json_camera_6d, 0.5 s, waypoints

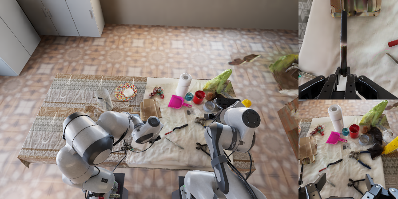R 376 101 944, 1 9 100, 100 7 -2, 88. L 11 311 1208, -4 54 84, 100 -5 8, 18. Camera 1229, 1 -54 -84
{"right": {"position": [0.376, 0.101, 0.944], "rotation": [0.076, -0.993, 0.086, 0.997, 0.075, -0.018], "gripper": 0.088}, "left": {"position": [0.011, 0.311, 1.208], "rotation": [-0.088, -0.841, 0.533, 0.995, -0.053, 0.080], "gripper": 0.018}}

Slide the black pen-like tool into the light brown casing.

{"right": {"position": [0.376, 0.101, 0.944], "rotation": [0.076, -0.993, 0.086, 0.997, 0.075, -0.018], "gripper": 0.088}, "left": {"position": [0.017, 0.276, 1.258], "rotation": [-0.114, -0.821, 0.559, 0.993, -0.094, 0.066], "gripper": 0.000}}
